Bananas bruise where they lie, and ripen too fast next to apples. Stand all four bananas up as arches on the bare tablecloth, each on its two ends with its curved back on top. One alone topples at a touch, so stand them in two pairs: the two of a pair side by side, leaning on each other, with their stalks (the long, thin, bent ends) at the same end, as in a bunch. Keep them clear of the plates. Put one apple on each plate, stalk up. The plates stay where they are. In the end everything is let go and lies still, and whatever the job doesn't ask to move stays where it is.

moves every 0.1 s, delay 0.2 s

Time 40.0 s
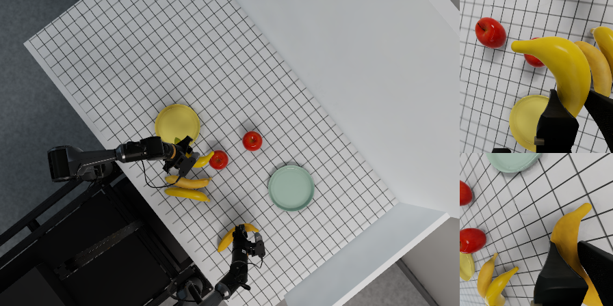C588 R516828186510585551516549414035 L467805254536593488440513421041

R505491510517502508490 L521481465483496498490
R506491510518502508490 L523480463482495498490
R506491510516502507490 L520482466483496499490
R507490510517503507490 L521483464482496499490
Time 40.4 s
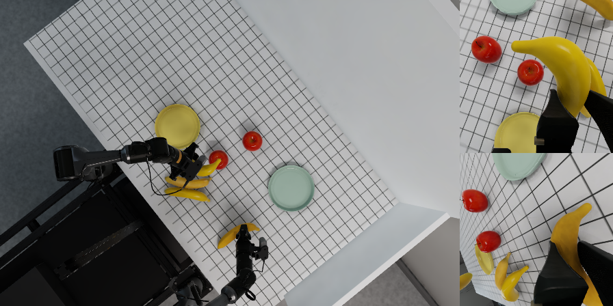C588 R518828187505577563507563423035 L474801245539588474445501417041

R508489510518503508490 L523483462481496500490
R507489509517502506490 L520485466483497501490
R506489509515502505490 L521486465482496502490
R506489509514502504490 L522486462481496503490
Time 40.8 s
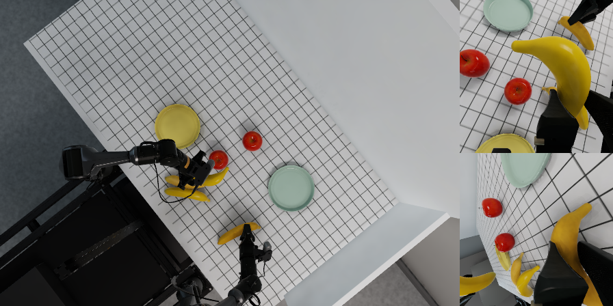C588 R521827188502567575497575433035 L482797235541582461449485415041

R505490508511501503490 L518488467484497502490
R503491507508500501490 L518489465482498503490
R502492506505500500490 L520490462480498504490
R502493506504499500490 L516490468484498503490
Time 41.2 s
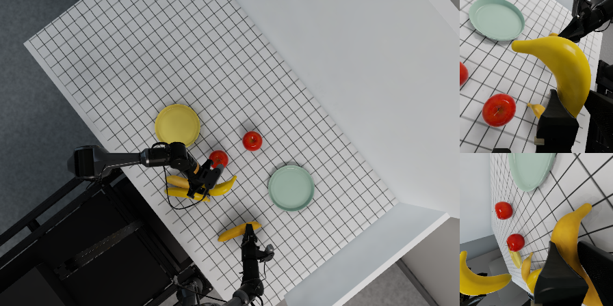C588 R522826189501558581491581442035 L489796225541576449455469417041

R501493506504499500490 L517493466482498505490
R501493505504499500490 L519495463480498506490
R502493505503500499490 L514494470484499505490
R503495503 L514500469484499506490
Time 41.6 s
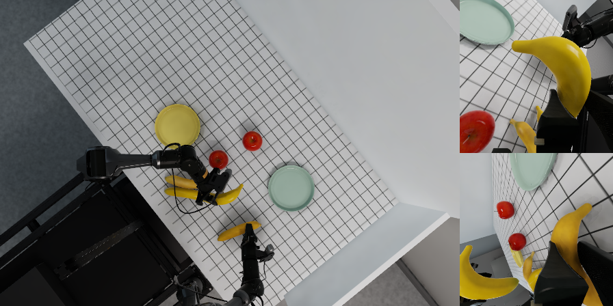C588 R522825190500557582491582443035 L495797217540568438460452422041

R503497502 L515504467482499507490
R502498502 L511501473485500505490
R501498501 L510508475485499506490
L512513475485499507490
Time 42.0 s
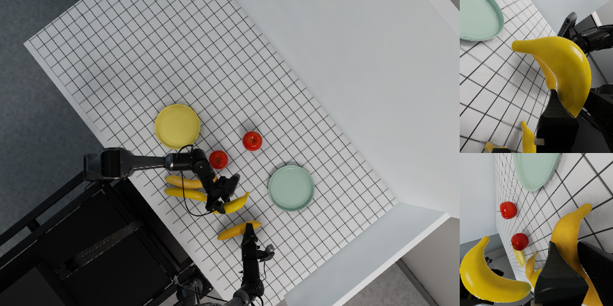C588 R522824190501555583490583445035 L501801208537559428468436430041

L511512477486499506490
L508518480488499506490
L506518484490499505490
L505518486491499504490
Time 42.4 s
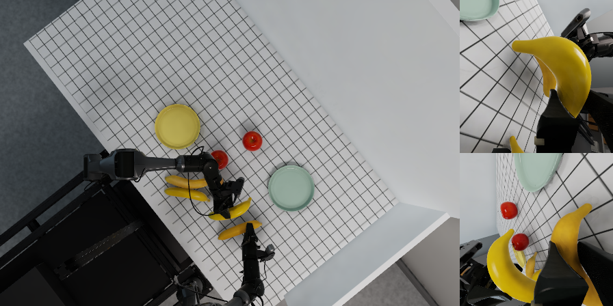C588 R522824191501555583491583445035 L504808203534553422476425439041

L504516488492499503490
L503511490494499502490
L501508492496500501490
L500506493497500501490
